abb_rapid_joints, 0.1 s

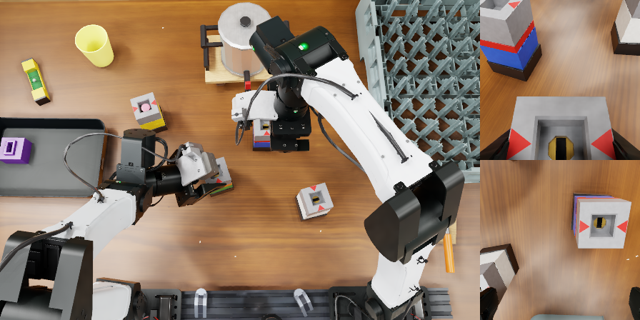R joints 29 114 110 -85 -1 -62, 325 -57 183, -1 4 -100, 100 1 -1, 91. L joints -7 86 28 3 50 48, 264 78 81, 25 -82 -51, -96 -29 1, 52. Camera 33 24 898, 30 0 -95, -1 -100 -1
T_ROB_R: MoveAbsJ [29.5,113.9,110.4,-85.3,-1.2,-61.7], vmax, fine, tool0;
T_ROB_R: g_MoveTo 91.0;
T_ROB_L: MoveAbsJ [-6.6,86.2,28.1,3.2,50.2,47.6], vmax, fine, tool0;
T_ROB_L: g_MoveTo 52.5;

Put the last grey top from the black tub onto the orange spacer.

T_ROB_L: MoveAbsJ [-5.5,85.5,27.5,1.8,52.0,50.8], vmax, fine, tool0;
T_ROB_L: g_MoveTo 42.2;
